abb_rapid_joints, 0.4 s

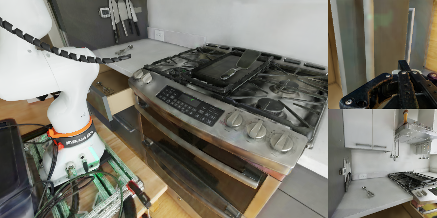R joints 87 25 9 -131 -71 122 62, 107 477 -102, 75 1 -66, -66 -1 -75, 0. Camera -56 -513 371, 55 60 -59, 73 -69 -2
MoveAbsJ [86.7,25.3,8.8,-131.4,-70.5,121.6,61.6], vmax, fine, tool0;
g_MoveTo 0.0;

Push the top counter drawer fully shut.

MoveAbsJ [84.4,25.7,5.5,-130.2,-74.0,122.8,59.7], vmax, fine, tool0;
